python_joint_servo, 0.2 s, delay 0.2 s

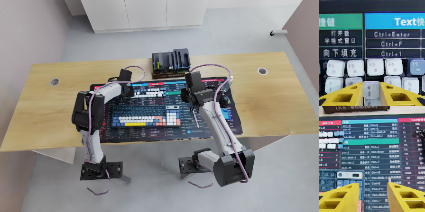R joints 11 68 61 -47 7 9, 309 -209 204, 59 -2 -81, -1 -100 1, 30. L joints -18 118 77 -26 -7 -16, 444 127 22, 41 0 -91, 0 -100 -1, 16. Camera -123 -48 936, 45 -1 -89, -6 -100 -1
right.servo_j([0.196, 1.194, 1.071, -0.827, 0.128, 0.159])
right.gripper.move(0.030)
left.servo_j([-0.313, 2.057, 1.345, -0.457, -0.129, -0.287])
left.gripper.move(0.016)

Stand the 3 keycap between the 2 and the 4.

left.servo_j([-0.312, 2.056, 1.356, -0.461, -0.129, -0.286])
left.gripper.move(0.011)
